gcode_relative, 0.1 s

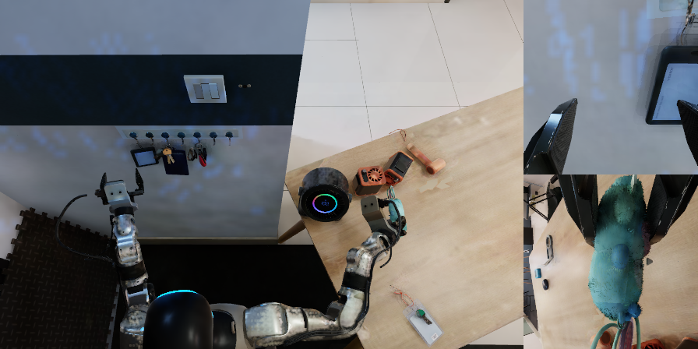R 227 -541 168, 54 -67 -51, 12 66 -75, 33. L 447 216 228, 100 9 5, 9 -99 -12, 80. Camera -56 -124 1121, 45 -5 -89, -13 -99 -1

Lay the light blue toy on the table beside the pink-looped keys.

T1 G91 G1 X-10.9 Y-3.8 Z-9.5 A0.4 B2.4 C-0.9 S0.0
